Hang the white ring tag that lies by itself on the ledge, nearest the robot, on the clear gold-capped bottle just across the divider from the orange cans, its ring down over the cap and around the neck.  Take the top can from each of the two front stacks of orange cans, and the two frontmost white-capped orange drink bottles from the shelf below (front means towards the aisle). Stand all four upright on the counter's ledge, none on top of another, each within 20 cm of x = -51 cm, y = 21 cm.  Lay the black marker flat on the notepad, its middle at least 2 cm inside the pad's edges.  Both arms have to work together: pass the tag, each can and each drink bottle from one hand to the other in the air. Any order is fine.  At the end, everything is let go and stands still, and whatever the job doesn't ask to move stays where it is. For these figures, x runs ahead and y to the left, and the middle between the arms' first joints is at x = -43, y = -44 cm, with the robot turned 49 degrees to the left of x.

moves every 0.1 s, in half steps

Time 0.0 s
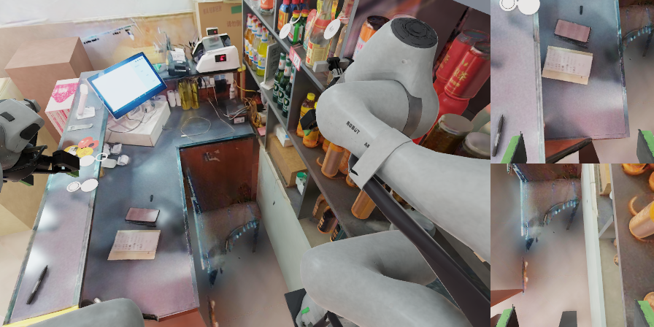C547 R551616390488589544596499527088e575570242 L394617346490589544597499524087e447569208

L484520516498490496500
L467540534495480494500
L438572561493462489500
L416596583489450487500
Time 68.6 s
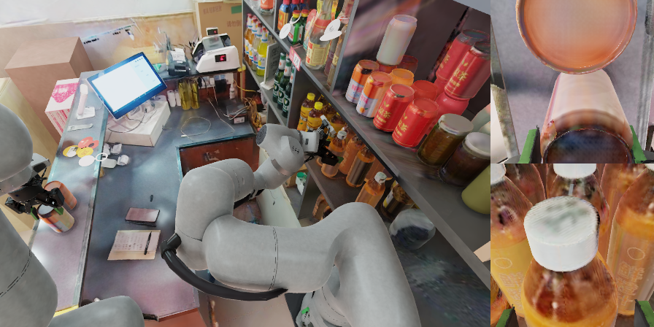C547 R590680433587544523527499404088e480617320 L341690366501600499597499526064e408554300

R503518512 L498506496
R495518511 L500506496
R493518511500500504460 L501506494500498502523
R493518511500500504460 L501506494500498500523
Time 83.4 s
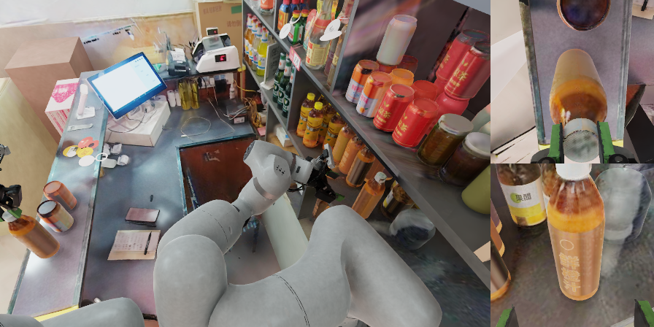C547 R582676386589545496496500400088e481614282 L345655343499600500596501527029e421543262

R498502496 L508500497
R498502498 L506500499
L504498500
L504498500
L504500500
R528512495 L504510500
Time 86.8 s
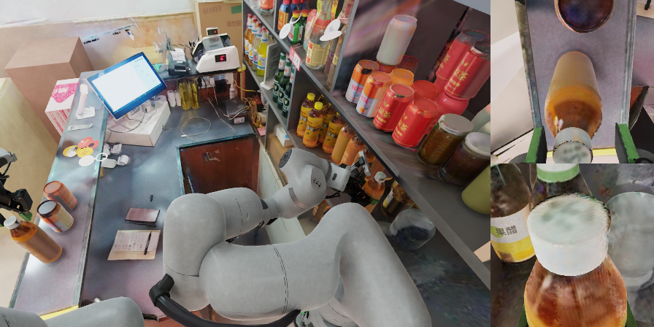C547 R609682384589545496496500400061e478616301 L346660344499600499596501526057e420544264

R424466502 L546384533500504498500
R392460503 L585386564500506500500
R372454505500498496490 L614400587500508500500
R363448512503492492490 L633416603498510500500
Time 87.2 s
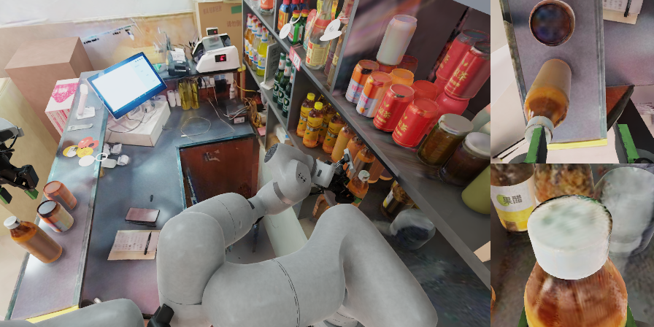C547 R593681385587549497498497400060e480614289 L357645354499600501598501521057e424543260

R363440518505484489490 L640428608498510498500
R360428529507470489490 L636432609496510498500
R355418537507458489490 L632432609496510498500
R350412544507448489490 L626432610496508498500
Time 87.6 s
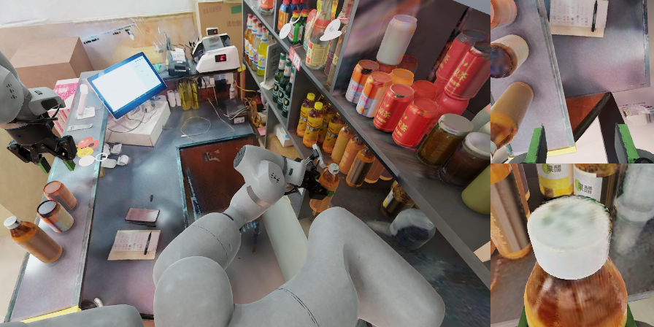C547 R569677390586550513516499401060e485612270 L379635370500600502599500513057e426543262

R344410544507440489490 L624436614494508499500
R342412548505436489490 L623438618494508501500
R343410554507432489490 L623440620494508501500
R343410556507432491490 L623440622494508501500
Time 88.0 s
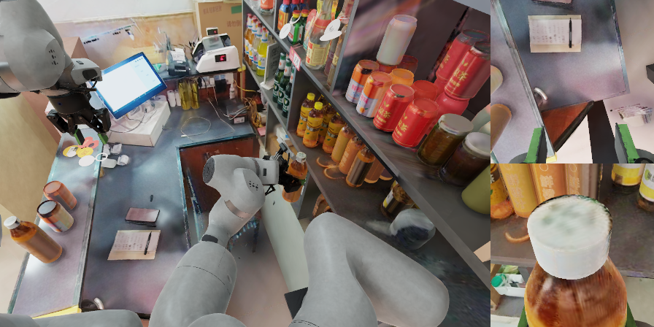C547 R543670397576549542549500413060e494611254 L399625387499600503600500505057e427543269

R343412558507432491490 L623440622492508499500
R341412559505432493490 L625440622492508499500
R339414559505432493490 L629442621492508501500
R337416559505432493490 L632450609494506501500
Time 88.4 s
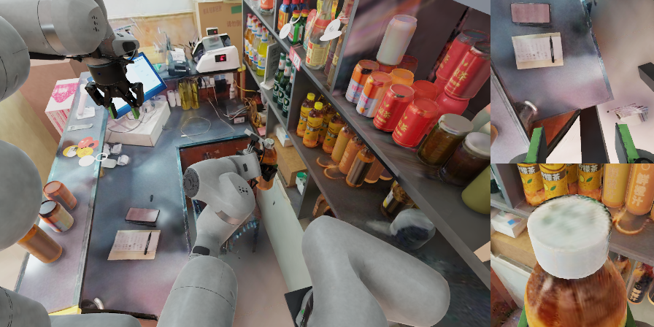C547 R517662405555548568577501437060e500607248 L419616404500600502600500498057e428545282

R333418559504432496490 L636460594494504501500
R333420557504432496490 L636472570
R331422558504432498490 L634478551494498501500
R347428554502438498490 L632486531494496501500
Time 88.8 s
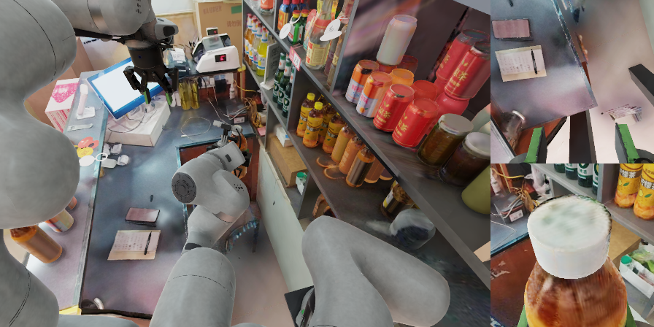C547 R492655411527546585595500469060e501599250 L441613414501600502600500494057e431548293

R363434554502446500490 L633492518496496500500
R392442549500458500490 L630496511496496502500
R410448543500466500490 L627500505496494502500
R441456534500478500490 L605508505496494504500
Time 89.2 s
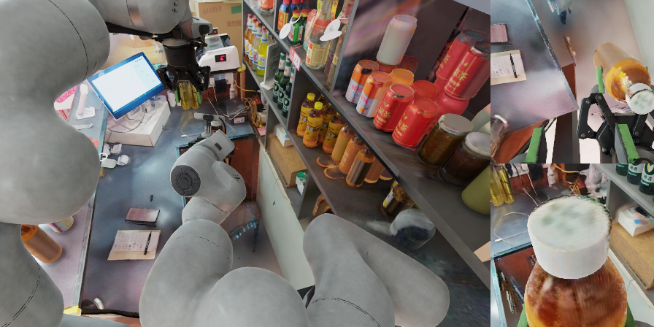C547 R476651416508547588600500491060e500587259 L462613415502600501600498493057e435550297

R464460524502488500490 L585514505496494504500
R480464518504494500490 L557522506496494504500
R486464516506496499490 L539528508497494506500
R486462516508496497490 L519518510499492506500
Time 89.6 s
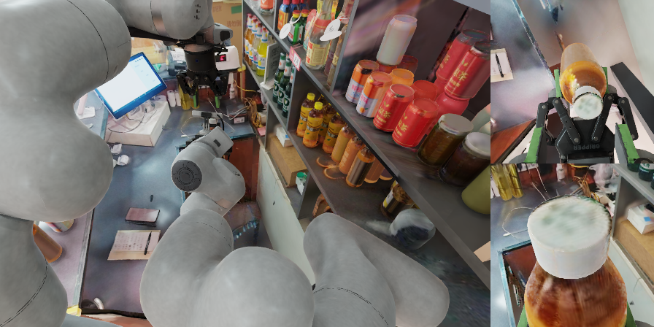C547 R474651417505549587600501494060e501584262 L473617414502600499600498493057e437551300

R488462515508496497490 L507508511501492506500
R488462515508496497490 L499500512501494506500
R488462515508498497490 L497494510503494506500
R488462515508498497490 L497494510503494506500
R488462515508498497490 L495494511503494506500
R488462515508498497490 L495496509501494506500
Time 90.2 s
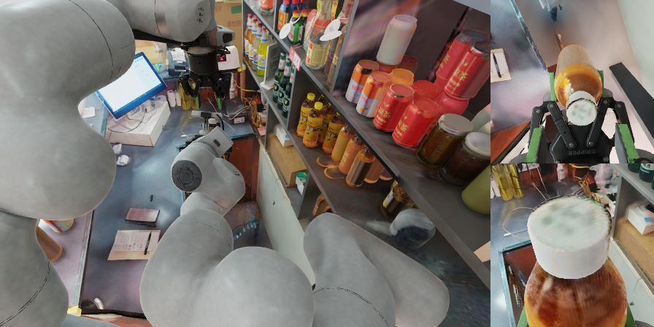C547 R474650417505549587600501494060e501584262 L474618415502600499600498493057e438552301

R488462515508498497490 L495496509501494506500
R490466515508498499490 L495496509501494506500
R493474513506500501490 L495496509501494506500
R499486508 L495496509501494506500
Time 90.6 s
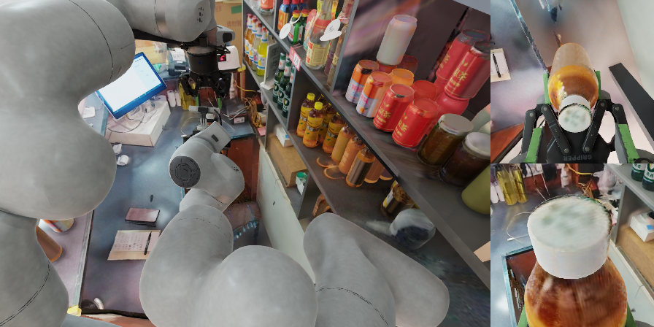C547 R473647418504547588600500496060e501583262 L474618415502600499600498494057e438552301

R500494504 L495496507501496506500
R500496504 L494498505501498506500
R500496504
R500496504
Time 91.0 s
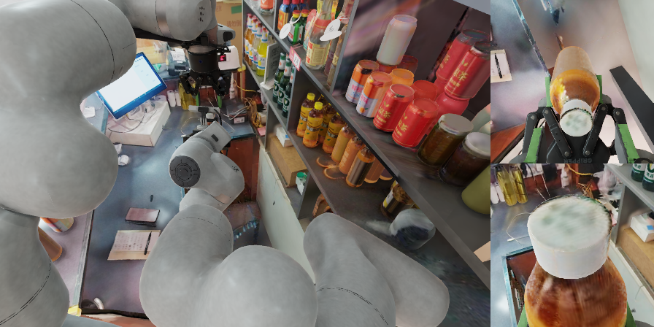C547 R473647418504547588600500496060e501583262 L474617416502600500600498496057e438552302

R500496504 L498500496
R500496504 L498500496
R500496504
R500496504
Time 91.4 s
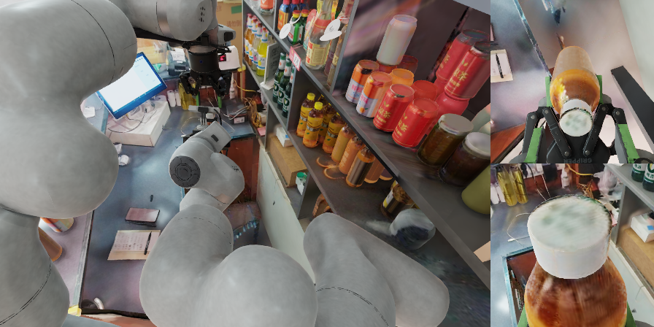C547 R473646419504547588600501496060e501583262 L474618416501600500600499496057e438552302

R500496504 L496500498
R500496502 L498498498
hold
hold
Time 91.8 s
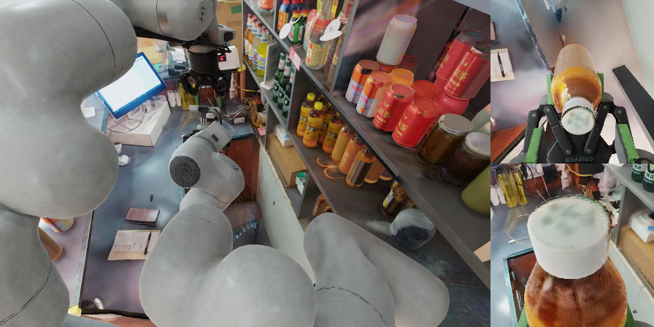C547 R473646419504546589600501495060e500583262 L473617416500600500600500496057e438552302

hold
hold
hold
hold
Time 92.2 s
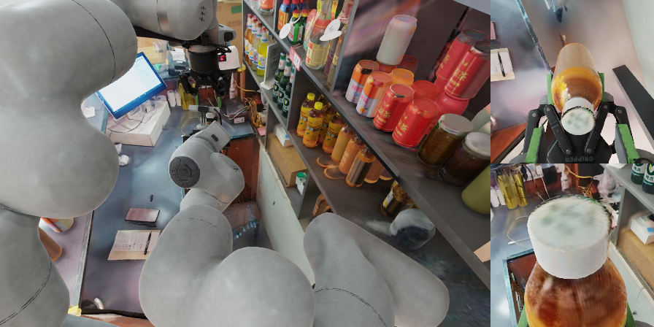C547 R473646419504546589600501495060e500584262 L473617416500600500600500496057e438552302

hold
hold
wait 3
L498514498
L498526498
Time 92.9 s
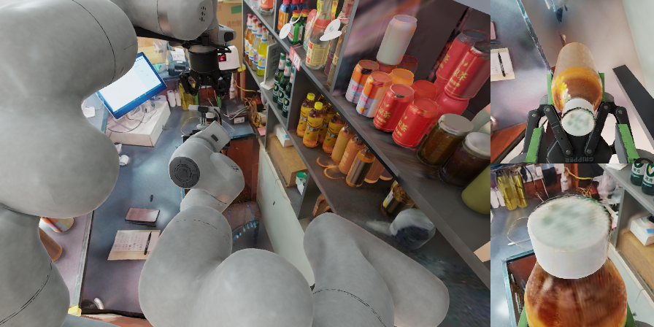C547 R473646419504545589600501495060e500584262 L473618416500600500600500496057e438552302

L498536498
L498546496
L496548496
L495546494
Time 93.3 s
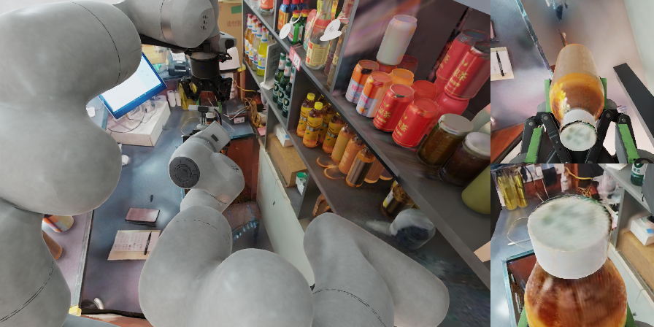C547 R473646419504545589600501495060e500584262 L473623416500600498600500495057e438553303

L495532494
L493520495
L493510495
L493506495
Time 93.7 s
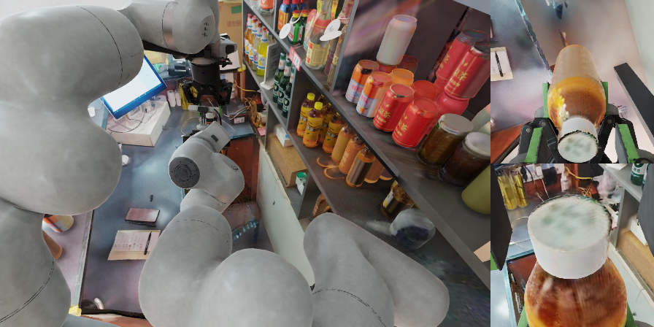C547 R473646419504545589600501495060e500584262 L473625416499600498600500495057e438553303

L493506495504500500460
L493506495504500500460
L493506495504500500460
L495506494504500500470
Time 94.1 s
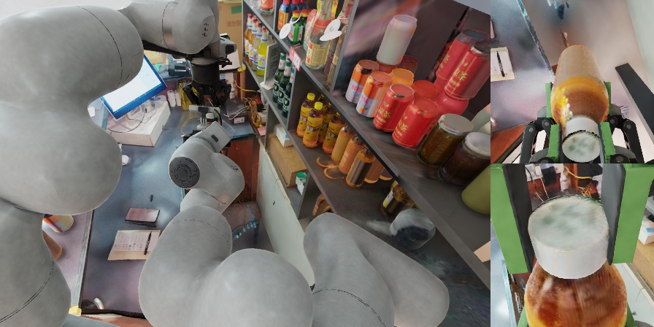C547 R473646419504546589600501495060e500584262 L473626416499600498600501495030e438553303

L497506494504500498479
L497506494504500498479
L497504494504500498479
L497504494
L497504494
L497504494
L497504494
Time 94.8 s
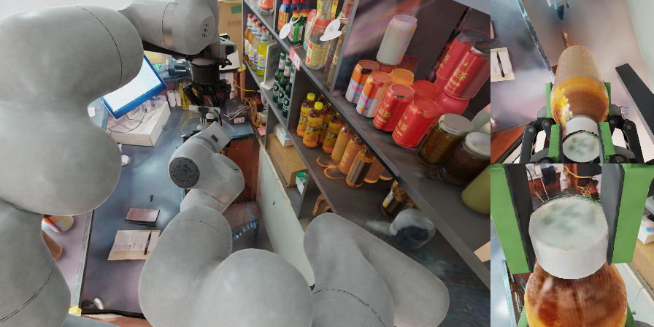C547 R473646419504546589600501495060e500584262 L473626416499600499600501495030e438553303

R500498500500498498528 L497504494
R500498500500498498528 L497504494
R500498500500500498528 L500504496
R504504500500500498518 L500496498
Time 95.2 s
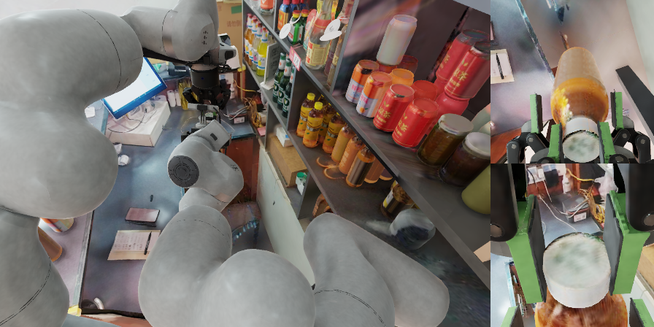C547 R472644419503545589600502495085e500584262 L473629415499600499600501495030e438552301

R508514497498500496506 L500482500
R510518497 L502472504
R512518497 L502470504
R512518497 L502470504
R512518497 L502470504
R512518497 L502470504
R512518497 L502470504
